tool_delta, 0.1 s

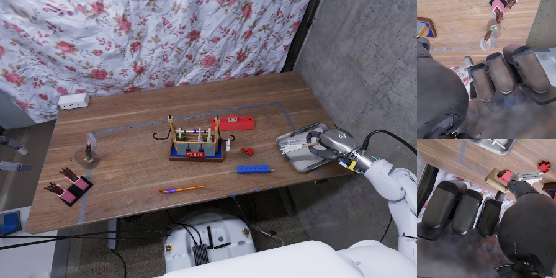R 396 690 444, -32 86 39, -2 41 -91, 6, tips -40 -147 231, -41 -165 236, -20 -140 138, -1 -141 133, 16 -150 128. L -457 454 239, 37 93 -1, -66 27 70, 60, tips -91 129 214, -93 203 219, -43 153 124, -25 150 119, -9 162 112. Camera 878, 0 83 57, 100 0 0

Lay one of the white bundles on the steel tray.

R535502514499496511494t500500500i500500500m500500500r500500500 L500500500500500500499t500500500i500501500
